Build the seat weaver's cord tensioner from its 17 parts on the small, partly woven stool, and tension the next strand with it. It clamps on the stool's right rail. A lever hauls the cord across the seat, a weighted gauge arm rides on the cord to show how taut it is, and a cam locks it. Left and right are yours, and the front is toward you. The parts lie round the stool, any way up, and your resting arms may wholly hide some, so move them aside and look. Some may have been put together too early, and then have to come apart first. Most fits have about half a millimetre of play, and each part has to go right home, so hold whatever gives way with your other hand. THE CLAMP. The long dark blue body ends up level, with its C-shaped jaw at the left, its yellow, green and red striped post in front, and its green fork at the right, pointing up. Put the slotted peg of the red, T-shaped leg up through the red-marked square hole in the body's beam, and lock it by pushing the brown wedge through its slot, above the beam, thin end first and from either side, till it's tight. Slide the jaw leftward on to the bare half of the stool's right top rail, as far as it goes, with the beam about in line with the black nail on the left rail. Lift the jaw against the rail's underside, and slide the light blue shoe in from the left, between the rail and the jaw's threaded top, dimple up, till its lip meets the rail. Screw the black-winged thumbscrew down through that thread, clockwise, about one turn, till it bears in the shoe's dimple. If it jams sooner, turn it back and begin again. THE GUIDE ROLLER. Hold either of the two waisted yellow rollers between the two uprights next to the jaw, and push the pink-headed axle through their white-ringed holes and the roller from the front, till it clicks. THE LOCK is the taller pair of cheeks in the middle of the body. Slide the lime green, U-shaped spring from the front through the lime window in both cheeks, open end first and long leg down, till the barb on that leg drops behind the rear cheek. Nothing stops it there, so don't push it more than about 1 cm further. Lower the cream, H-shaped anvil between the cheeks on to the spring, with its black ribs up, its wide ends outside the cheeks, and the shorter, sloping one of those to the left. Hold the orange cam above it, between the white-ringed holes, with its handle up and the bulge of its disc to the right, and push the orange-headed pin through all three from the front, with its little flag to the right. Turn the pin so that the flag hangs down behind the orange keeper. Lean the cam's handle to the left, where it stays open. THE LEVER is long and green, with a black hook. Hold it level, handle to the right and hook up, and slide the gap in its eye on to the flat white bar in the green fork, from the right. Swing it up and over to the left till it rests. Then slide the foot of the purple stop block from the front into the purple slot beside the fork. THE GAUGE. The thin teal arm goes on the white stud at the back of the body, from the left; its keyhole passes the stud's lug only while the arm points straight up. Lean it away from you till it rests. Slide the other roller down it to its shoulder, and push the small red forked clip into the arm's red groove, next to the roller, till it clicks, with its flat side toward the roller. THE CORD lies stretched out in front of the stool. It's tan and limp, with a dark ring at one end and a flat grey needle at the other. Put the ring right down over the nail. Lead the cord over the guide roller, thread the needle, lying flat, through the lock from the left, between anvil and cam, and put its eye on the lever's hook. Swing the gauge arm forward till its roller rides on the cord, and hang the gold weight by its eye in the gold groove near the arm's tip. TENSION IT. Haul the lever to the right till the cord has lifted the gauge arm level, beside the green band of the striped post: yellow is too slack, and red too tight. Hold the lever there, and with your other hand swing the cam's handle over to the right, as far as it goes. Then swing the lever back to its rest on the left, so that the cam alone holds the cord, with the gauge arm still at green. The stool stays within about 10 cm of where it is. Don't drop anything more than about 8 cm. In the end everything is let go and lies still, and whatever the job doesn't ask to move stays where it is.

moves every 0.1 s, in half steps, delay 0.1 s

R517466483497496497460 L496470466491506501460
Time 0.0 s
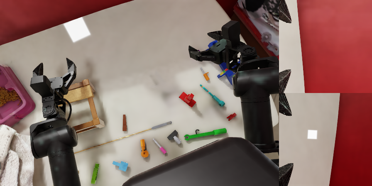C576 R554693357453559566582501558095e588651232 L414691337480525595598499521095e455654195

R535432466494492493460 L494438433482510502460
R550434466495490490460 L479436421483510504460
R552458466494490489465e583472502 L481462426484510502464e433474429
R553472463492492488481e585468503 L479480426480510501480e430470437
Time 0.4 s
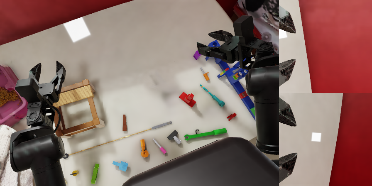C576 R560683351451563560578501562055e596649232 L412682326486535593599500515055e449652185

R541480477496494488490 L485486451487508506489
R535486475495492492500 L484484453489506502500
R542484465490490492500 L483490438483508500500
R557480464492490488500 L472480429483510504500
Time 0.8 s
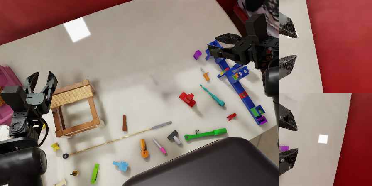C576 R569679344452570553574500567041e609644232 L409679313493547588600502507041e439647175

R539486477495494492500 L482488452489506502500
R539490472493494491500 L481490450489506502500
R542486463491490490500 L483490438484510502500
R556482461492490488500 L471486426481508504500
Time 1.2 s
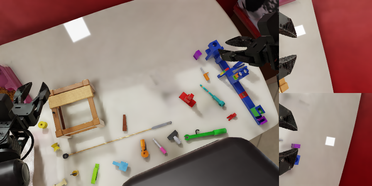C576 R577675338453575546570499572041e617638231 L406677301498555583600503500041e433642169

R538490474495494492500 L480490452489506502500
R539492472493492491500 L480492452489506502500
R544490463490490492500 L481492437484508502500
R557488462492490488500 L472488429481510504500
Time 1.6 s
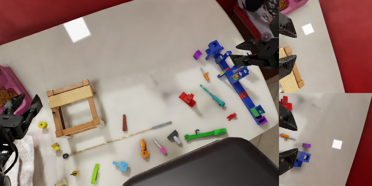C576 R585673332455580539565499576041e624632229 L403675290502563577600504495041e428635163

R539494472493492491500 L480492452489506502500
R525514480492494493500 L480492452489506502500
R520532482492492493500 L484494436483510500500
R522542481491490490500 L472490427481508504500
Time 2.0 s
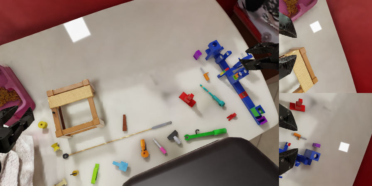C576 R591674327457584534561499579041e629628228 L400673280506570572599503489041e424629158

R517530485494494493500 L481494450488506504500
R507514492 L481498450486506503500
R503504497 L481498439482508502500
L477496438482508502500
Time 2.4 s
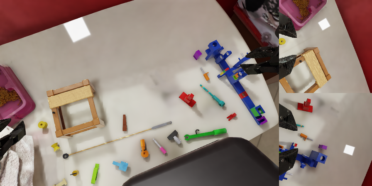C576 R593678325459586530558500581041e631626227 L397672269509577563598502483041e420621153

L482498448487508501500
L485510462489506502500
L489520472489504502500
L493520478491504501500
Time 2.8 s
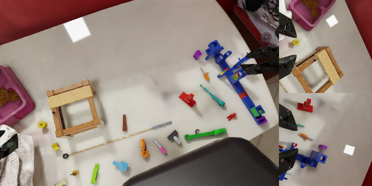C576 R593678325459586530558500581041e631626227 L393673259512583554597501477041e417614150

L496518483494504500500
L495516485494504500500
L496512488494504500500
L496512488
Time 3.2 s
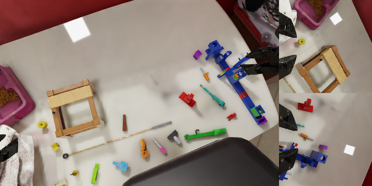C576 R593678325459586530558500581041e631626227 L393676256513585551597500475041e416612149

L496512488496502500500
L498514489496502500500
L498508493
L500504496
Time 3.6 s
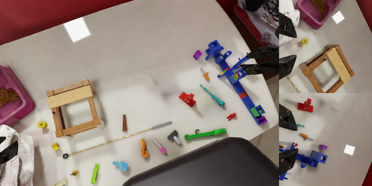C576 R593678325459586530558500581041e631626227 L392678254514586549596500473041e415611149

hold
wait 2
R500490500
R500478500
R499482502
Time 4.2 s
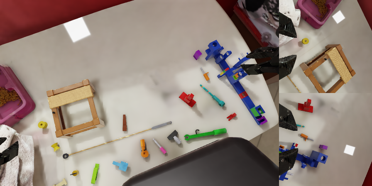C576 R594676325459586530559500581041e631626227 L392678254514586549596500473041e415611149

R499492502
hold
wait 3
R494500500e501500503
R485500505501498503500e500500506
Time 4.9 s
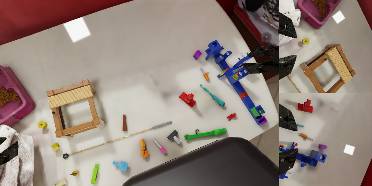C576 R593676325459586530559500581041e631625228 L392678254514586549596500473041e415611149

R472502513502498505500e498504512
R459500518503498508500e497506518
R445500521503496510500e495506524
R434500526505496510500e495508530
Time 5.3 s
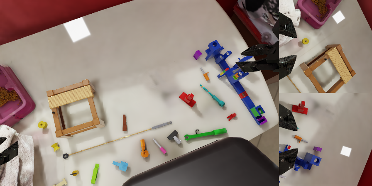C576 R585676328454584530557502582041e631626231 L392678254514586549596500473041e415611149

R423498528506496513500e493508534
R413496526505496515500e492508538
R407496524503496514500e492506542
R401494522503494514500e490504548
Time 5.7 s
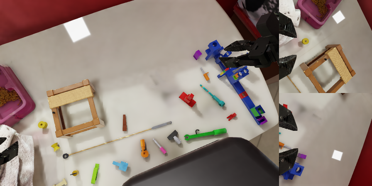C576 R568676332446578531555505583041e629627238 L392678254514586549596500473040e415611149

R397492518501494513500e489504550
R394490513499496513500e489502551
R396490507499496513500e490498554
R401490500498498510500e491494552
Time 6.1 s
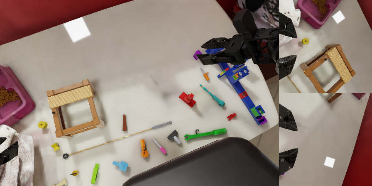C576 R547675334437572529552511585041e627627247 L392678254514586549596500473040e415611149

R406494494495498507500e490492554
R413494486494496504500e489490556
R424496481493498502500e490486554
R435500475493500497500e490482554
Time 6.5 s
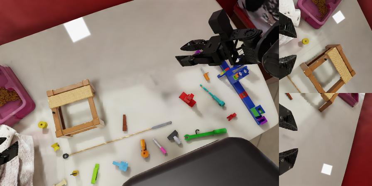C576 R531675331434571525551517584041e626626256 L392678254514586549596500473040e415611149

R447502471491500495500e491478552
R461506468491498490500e491476550
R476508467491500486500e491474550
R488508465491500484500e493472547
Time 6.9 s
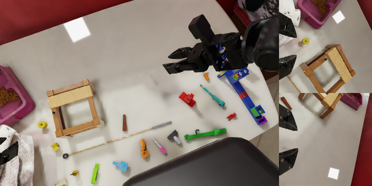C576 R521677323438576520552521583041e624622266 L392678254514586549596500473040e415611149

R500510466490500481500e494468543
R514510465491502479500e496468539
R525508469492502477500e497466535
R535508471492502476500e498466533
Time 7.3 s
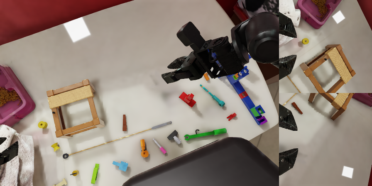C576 R523680313451586513557520580041e623615275 L392678254514586549596500473040e415611149

R544504476493502474500e499466530
R550500476493502474500e498466527
R552498482495502474500e500466523
R555496485497502475500e501466520
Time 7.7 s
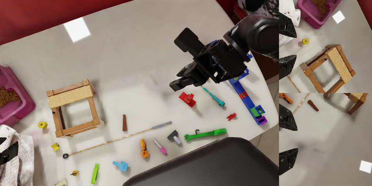C576 R531681307466594508561515578041e623610279 L392678254514586549596500473040e415611149

R558492488497502475500e502468516
R557488490496502477500e501470515
R554486493495502479500e501474513
R551486496497502480500e502476511
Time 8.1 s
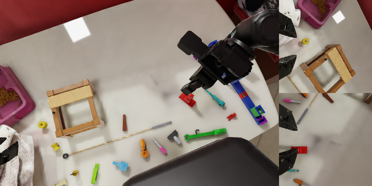C576 R544679303485599504564507576041e623603282 L392678254514586549596500473040e415611149

R544488498498502482500e501478509
R539488498497500486500e502480507
R534488500498500489500e502484505
R527488502500502489500e501488503
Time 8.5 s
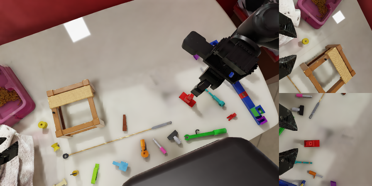C576 R551677301495600502565502576041e624600284 L392678254514586549596500473040e415611149

R519492501499502491500e501490503
R510496502e501494503
R505496504e502496501
R503498503
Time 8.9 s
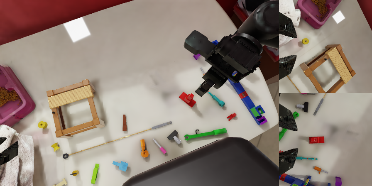C576 R555676301499600501565500576041e624598284 L392678254514586549596500473040e415611149

hold
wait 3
R499504502
R499510502
R498540499
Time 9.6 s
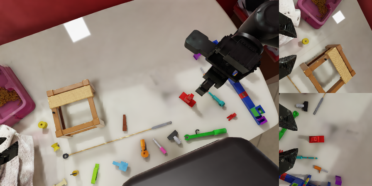C576 R555676302500600502566499575041e624599284 L392678254514586549596500473040e415611149

R499566497e494516500
R500576489e493520497
R503546493
R499548491
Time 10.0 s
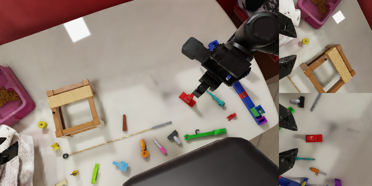C576 R555687302499600502565499576041e623602284 L392678254514586549596500473040e415611149

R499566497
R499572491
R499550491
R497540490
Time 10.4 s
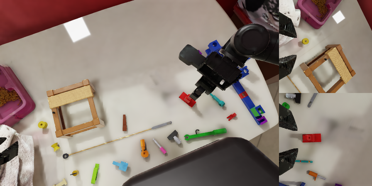C576 R555699302500600502565499576041e621606283 L392678254514586549596500473040e415611149

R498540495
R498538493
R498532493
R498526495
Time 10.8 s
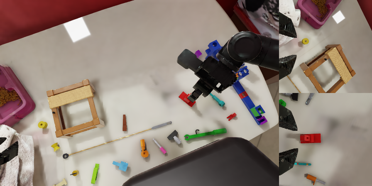C576 R555706302500600502565499576041e620610282 L392678254514586549596500473040e415611149

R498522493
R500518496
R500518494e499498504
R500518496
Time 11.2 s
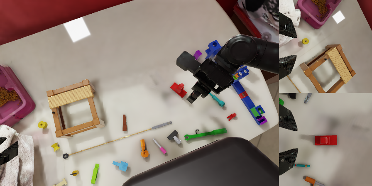C576 R555710301499600501566500575041e619611282 L392678254514586549596500473040e415611149

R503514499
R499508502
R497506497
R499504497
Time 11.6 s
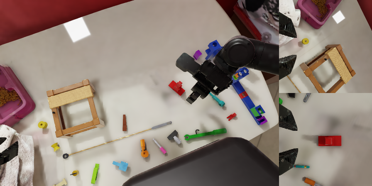C576 R555712302500600502566499576041e619611282 L392678254514586549596500473040e415611149

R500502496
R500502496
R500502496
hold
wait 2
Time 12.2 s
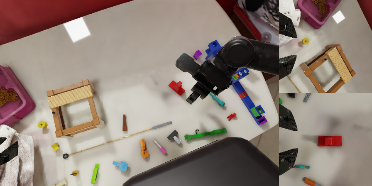C576 R555712302500600501566499576041e618611283 L392678254514586549596500473040e415611149

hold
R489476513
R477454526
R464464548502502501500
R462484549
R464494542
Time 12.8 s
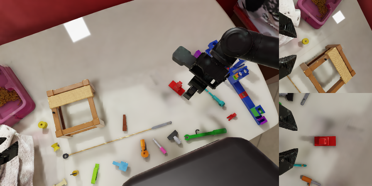C576 R551707306500600500566500575041e615611286 L392678254514586549596500473040e415611149

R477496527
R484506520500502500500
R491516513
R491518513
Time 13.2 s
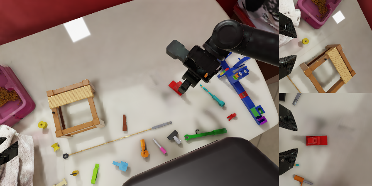C576 R546707311500600500567500574041e609612289 L392678254514586549596500473040e415611149

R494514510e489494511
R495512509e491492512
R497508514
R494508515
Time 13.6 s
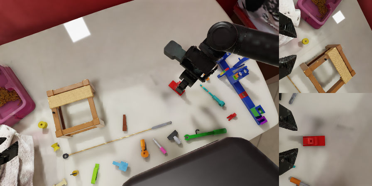C576 R545711312500600500567500574041e607612290 L392678254514586549596500473040e415611149

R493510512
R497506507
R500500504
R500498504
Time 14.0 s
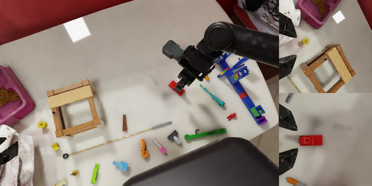C576 R544712313500600500567500574041e605613291 L392678254514586549596500473040e415611149

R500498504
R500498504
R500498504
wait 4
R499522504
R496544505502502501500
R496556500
